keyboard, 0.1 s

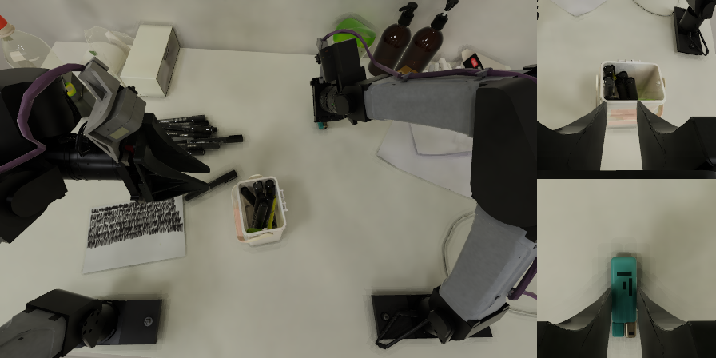R 141 544 424, -8 75 65, 99 -1 14, 22. L -99 347 155, 98 18 7, 10 -17 -98, 28. Camera 564, 0 92 39, 100 -1 0

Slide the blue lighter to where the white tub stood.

R> a8 f3 s10 x22 L> a1 r2 w1 i1 x1
